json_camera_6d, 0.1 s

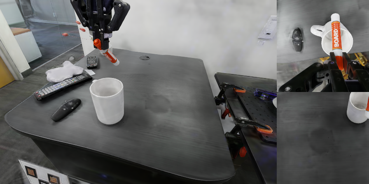R -88 -116 317, -9 84 54, 90 30 -31, 17. Camera 342, 3 -78 -62
{"arm": {"position": [-0.088, -0.116, 0.317], "rotation": [0.418, -0.462, 0.783, 0.904, 0.296, -0.308], "gripper": 0.017}}

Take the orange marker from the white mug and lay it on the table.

{"arm": {"position": [-0.080, -0.133, 0.352], "rotation": [0.449, -0.543, 0.709, 0.893, 0.292, -0.342], "gripper": 0.000}}
